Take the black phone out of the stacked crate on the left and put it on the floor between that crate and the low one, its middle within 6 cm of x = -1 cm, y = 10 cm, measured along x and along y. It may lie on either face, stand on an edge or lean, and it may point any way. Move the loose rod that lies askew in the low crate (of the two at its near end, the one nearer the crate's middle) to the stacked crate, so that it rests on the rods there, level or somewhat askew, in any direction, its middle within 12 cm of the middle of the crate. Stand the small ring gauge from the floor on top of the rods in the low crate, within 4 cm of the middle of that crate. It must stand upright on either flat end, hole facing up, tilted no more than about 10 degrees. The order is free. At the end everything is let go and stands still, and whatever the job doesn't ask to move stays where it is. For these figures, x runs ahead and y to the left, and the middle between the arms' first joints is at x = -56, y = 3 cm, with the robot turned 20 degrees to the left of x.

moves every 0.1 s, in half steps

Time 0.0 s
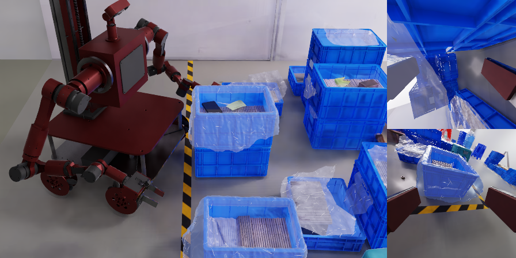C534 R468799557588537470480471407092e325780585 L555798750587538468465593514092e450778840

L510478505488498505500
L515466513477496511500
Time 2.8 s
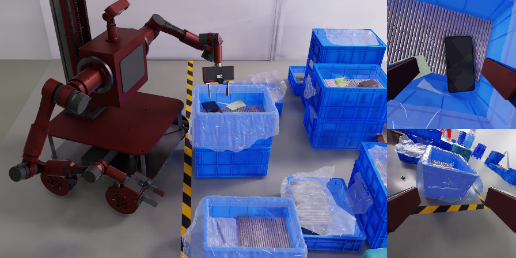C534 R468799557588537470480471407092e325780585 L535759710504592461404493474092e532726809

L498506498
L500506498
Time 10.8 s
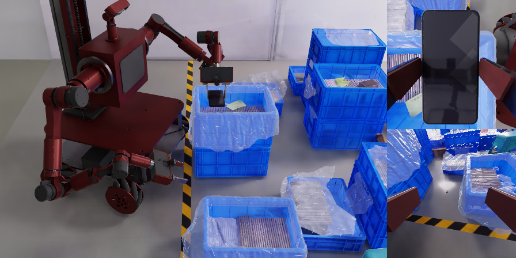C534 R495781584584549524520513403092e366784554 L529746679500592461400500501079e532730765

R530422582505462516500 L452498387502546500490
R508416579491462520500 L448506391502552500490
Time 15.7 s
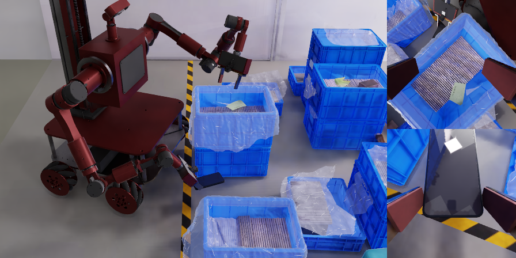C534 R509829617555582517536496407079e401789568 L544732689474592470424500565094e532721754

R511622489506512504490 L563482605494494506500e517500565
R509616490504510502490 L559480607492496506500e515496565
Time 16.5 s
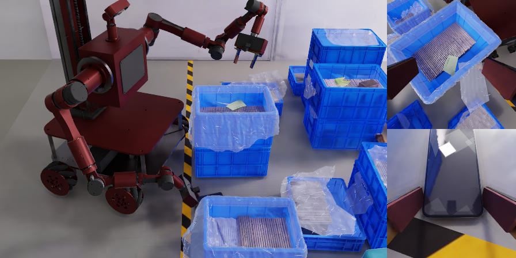C534 R511861615554582517529500404079e397791575 L566723730466583456421501561094e537714783

L509496520
L502498504
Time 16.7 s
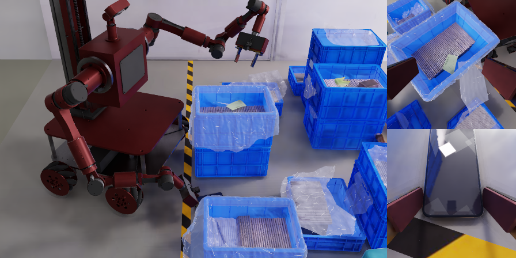C534 R511861615554582517529500404079e397791575 L567723732466582455420500561094e537714784

hold
hold
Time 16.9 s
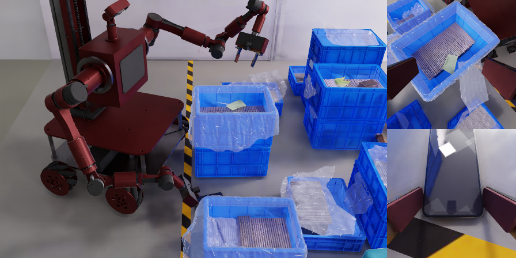C534 R511861615554582517529500404079e397791575 L567723732466582455421501561094e537714784

R500500500500500500514
R500500500500500500513
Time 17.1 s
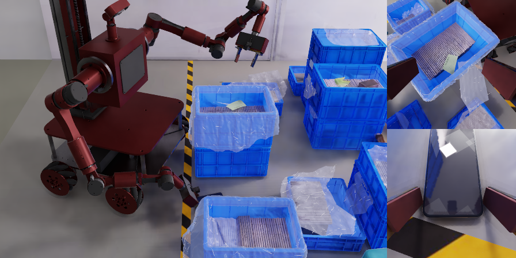C534 R511861615554582517529500404089e397791575 L567723732466582455421501561094e537714784

R500500500500500500507
hold
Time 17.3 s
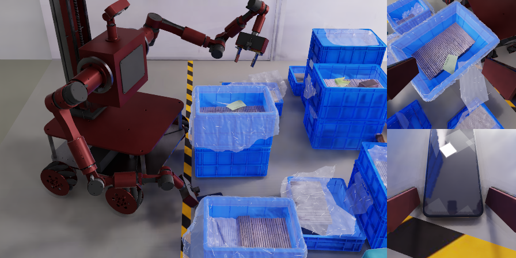C534 R511861615554582517529500404093e397791575 L567723732466582455421501561094e537714784

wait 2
R500478500
R502456500
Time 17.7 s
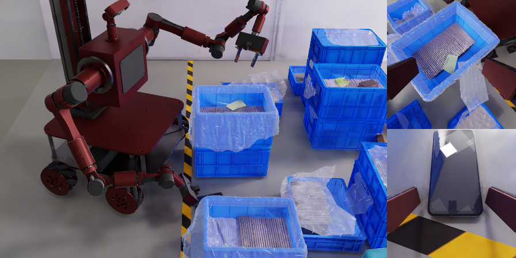C534 R511859616554582517529501404093e397791575 L567723732466582455421501561094e537714784

R538452500500500494492
R572454500503502488492
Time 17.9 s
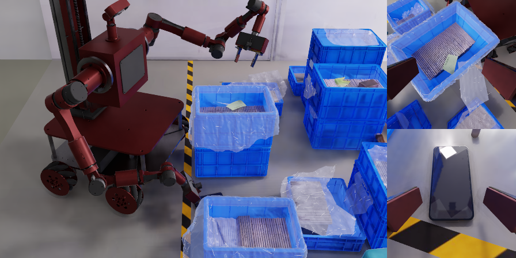C534 R514854615555582517529500404087e399791574 L567723732466582455421501561094e537714784

R598474503503504486487
R616494504503504484488
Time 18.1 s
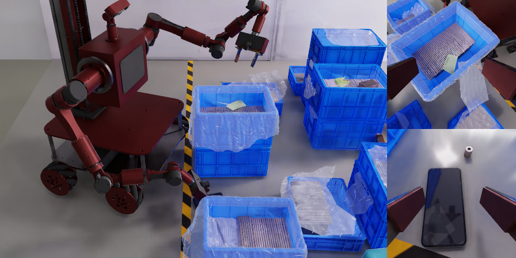C534 R524851615560578516527500404077e406789576 L567723732466582455421501561094e537714784

R620498504505502482486
R620498504505502482488
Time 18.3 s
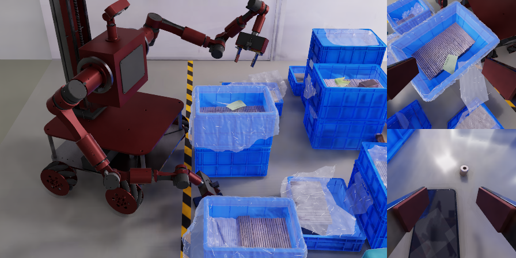C534 R541851615567572517526499403066e417786580 L567723732466582455421501561094e537714784

R608496504505504486489
R594496505505504488491
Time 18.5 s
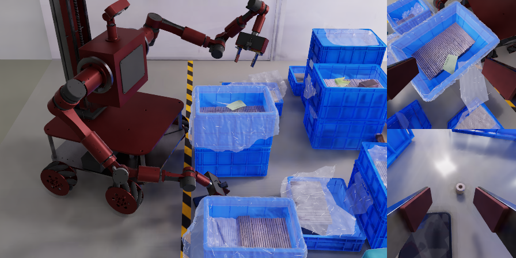C534 R549851616570570518525500403058e423783582 L567723732466582455421501561094e537714784

R568498504503502490494
R546496504502502494495
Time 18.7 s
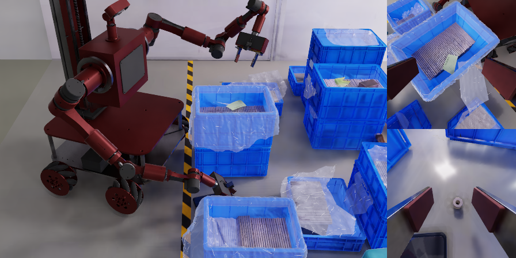C534 R558850616573566518524500403053e431779585 L567723732466582455421501561094e537714784

R522498503
R504498502
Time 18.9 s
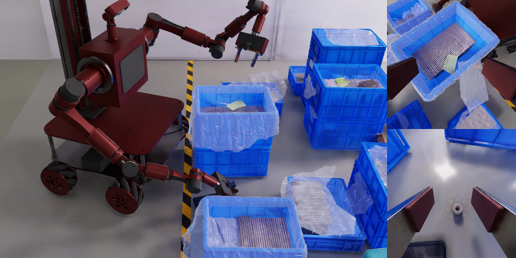C534 R560850616573566518523500403052e432778586 L567723732466582455421501561094e537714784

hold
hold
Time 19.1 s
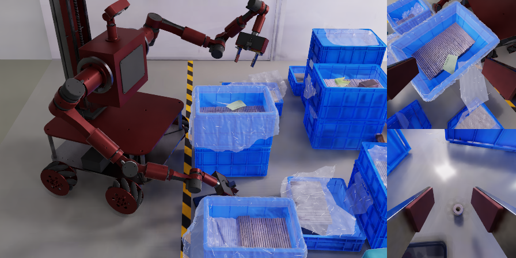C534 R560850617573566518524500403052e432778586 L567723732466582455421501561094e537714784

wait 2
R500514492
R499528486
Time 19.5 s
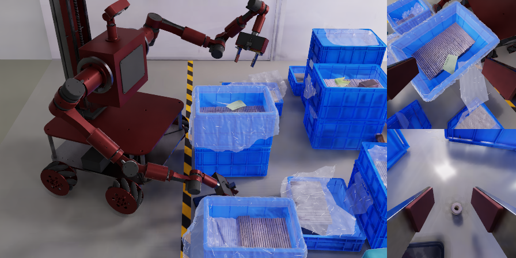C534 R560852615573566518524500403052e433778587 L567723732466582455421501561094e537714784

R499530488
R500530492
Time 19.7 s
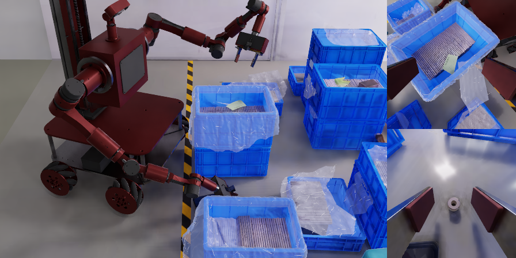C534 R560855614573566518524500403052e433778587 L567723732466582455421501561094e537714784

R500526498
R500520500
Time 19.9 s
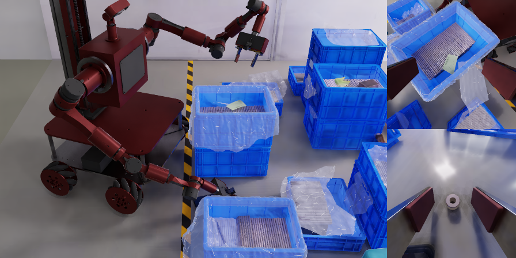C534 R560858614573566518524500403052e435777589 L567723732466582455421501561094e537714784

R500510502
hold
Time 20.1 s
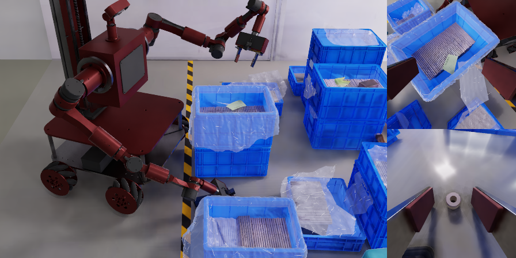C534 R560859614573566518524500403052e435777590 L567723732466582455421501561094e537714784

hold
hold
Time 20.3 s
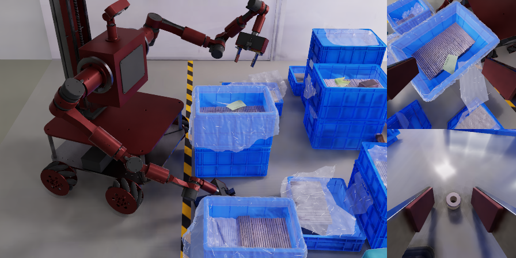C534 R560859614573566518524500403052e435777590 L567723732466582455421501561094e537714784

R500500500500498500460
R500500500500498500460
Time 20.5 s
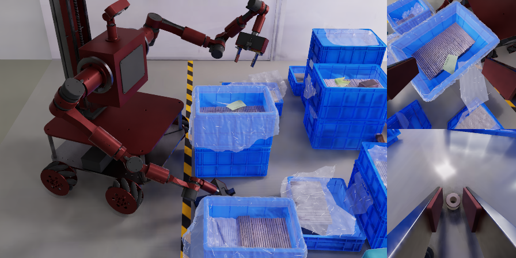C534 R560859614573566518524500403023e435777590 L567723732466582455421501561094e537714784

R500500500500500500473
R500500500500500500481
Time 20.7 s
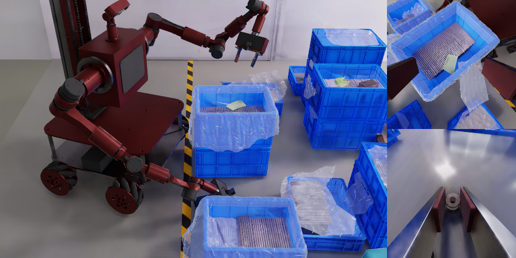C534 R560859614573566518524500403019e435777590 L567723732466582455421501561094e537714784

R500500500500500500481
R500500500500500500481
R500476500
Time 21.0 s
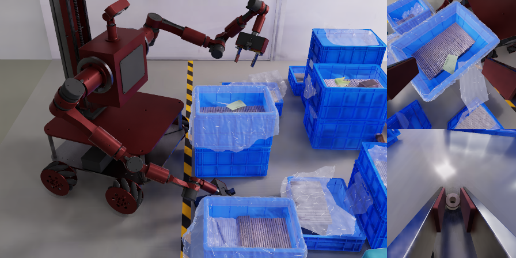C534 R560859614573566518524500403019e435777590 L567723732466582455421501561094e537714784

R500452500
R500422492
